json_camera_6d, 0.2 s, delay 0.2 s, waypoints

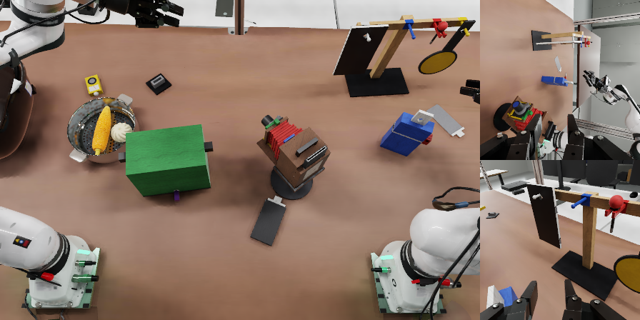R 688 -220 1002, -66 -33 68, 69 -62 37, 36. L -158 -358 827, 90 19 38, 43 -38 -82, 33. Camera 1105, 1 -42 -91
{"right": {"position": [0.688, -0.220, 1.002], "rotation": [-0.303, -0.713, -0.632, 0.692, -0.621, 0.369], "gripper": 0.036}, "left": {"position": [-0.158, -0.358, 0.827], "rotation": [0.010, -0.907, 0.421, 0.425, -0.377, -0.823], "gripper": 0.033}}

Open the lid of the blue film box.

{"right": {"position": [0.671, -0.162, 1.008], "rotation": [-0.290, -0.605, -0.741, 0.545, -0.741, 0.391], "gripper": 0.036}, "left": {"position": [-0.158, -0.358, 0.828], "rotation": [0.006, -0.907, 0.421, 0.425, -0.379, -0.822], "gripper": 0.034}}
